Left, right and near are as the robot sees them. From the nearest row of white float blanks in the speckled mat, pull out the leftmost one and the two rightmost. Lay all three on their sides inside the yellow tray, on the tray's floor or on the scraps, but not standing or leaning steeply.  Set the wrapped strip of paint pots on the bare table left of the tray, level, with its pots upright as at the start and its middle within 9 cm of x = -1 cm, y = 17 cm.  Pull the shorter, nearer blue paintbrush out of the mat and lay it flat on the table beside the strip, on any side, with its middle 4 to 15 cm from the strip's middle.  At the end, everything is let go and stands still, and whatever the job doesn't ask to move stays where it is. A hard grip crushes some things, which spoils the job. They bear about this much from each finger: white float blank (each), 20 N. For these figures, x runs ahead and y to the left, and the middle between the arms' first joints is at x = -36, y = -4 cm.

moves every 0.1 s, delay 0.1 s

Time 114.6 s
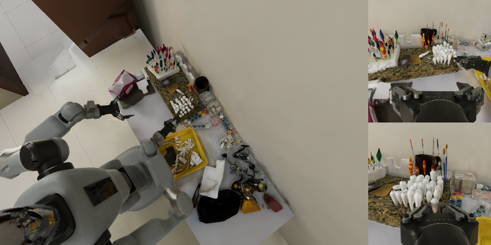C579 R493764310560534573577500436016e496712182 L424737317578557527534498406102e301690232

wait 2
R499478496499500502500
R497457492498501503500
R493467481496501506500e504503480
R486491472494501509500e495513473
R487507466493503510500
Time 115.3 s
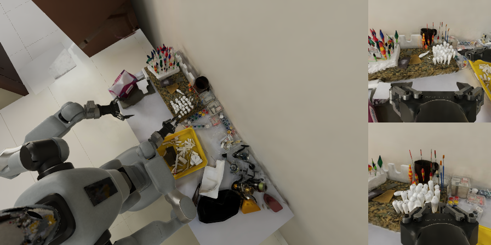C579 R491754303558544569576501435017e498711177 L424737317578557527534498406102e301690232

R486505468493502510500
R487505467492502510500
R488505468492502510500e489513477
R487505469492502510500e485516477
R487508465492503511500
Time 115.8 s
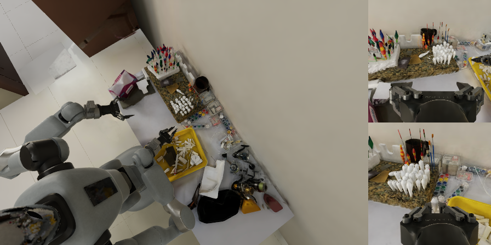C579 R485758284551565557572504431017e496716165 L424737317578557527534498406102e301690232

R488506468493503509500
R488505468493503509500
R487506467492502510500e488509482
R489506468492502509500e485511477
R489508468494501511500
